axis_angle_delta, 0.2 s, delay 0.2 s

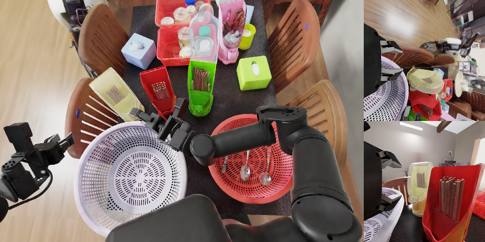R 467 69 231, 72 64 -25, -19 -17 -97, 79. L 452 323 301, 68 -18 -71, -26 -97 0, 47. Camera 131 -68 937, 34 -2 -94, -32 -94 -10

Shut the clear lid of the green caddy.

right position: -0.7 -3.8 3.8; rotation: -0.02 0.14 -0.99 8.8; gripper: 7.2
left position: 0.0 0.0 0.0; rotation: 0.18 -0.88 0.45 0.1; gripper: 4.6
